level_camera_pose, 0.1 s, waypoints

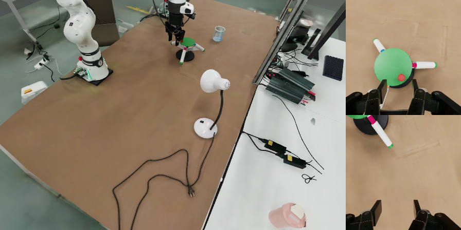R 44 599 975, -1 100 0, 66 0 -75, 57. L 99 641 1235, 37 92 -14, -35 0 -94, 46. Camera 882, 5 81 59, 100 -7 0
R511650494499600500566500425057 L525660559537592486465500406046

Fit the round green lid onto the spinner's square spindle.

done
